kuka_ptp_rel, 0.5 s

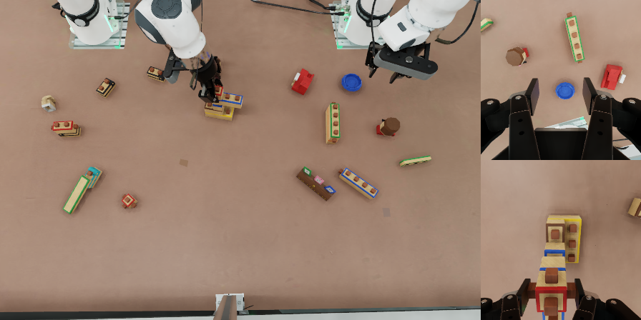R joints 30 12 22 -128 5 153 148, 360 -35 157, 5 25 -97, -98 21 1, 54. L joints -72 -35 48 -133 27 106 -18, 414 406 332, 0 0 -100, -35 -94 -1, 52. Camera 885 16 1050, -32 2 -95, 1 100 2

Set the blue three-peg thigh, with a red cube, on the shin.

R: PTP_REL {A1 0.06, A2 0.84, A3 -0.07, A4 -0.82, A5 -0.27, A6 2.13, A7 -0.08}
R: GRIP(13.3)
L: GRIP(51.5)
